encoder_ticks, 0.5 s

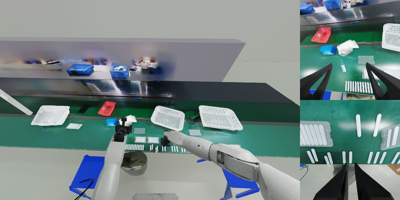R joints -40 -25 85 62 -117 -34 -49, 506 -91 59, 0 -1 -100, -2 -100 1, 20. L joints -5 8 -1 -93 2 36 -1, 604 280 250, 79 7 -61, -1 -99 -12, 90. Torso joints -39. Base. Camera 157 59 1012, 71 0 -70, 0 -100 0
1590,1769,3014,2756,714,1663,1491,20,1992,2140,2037,991,2065,2453,2034,90,-39,0,0,2048

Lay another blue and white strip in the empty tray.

1590,1794,3034,2733,692,1695,1494,21,1992,2140,2037,991,2065,2453,2034,89,-39,0,0,2048
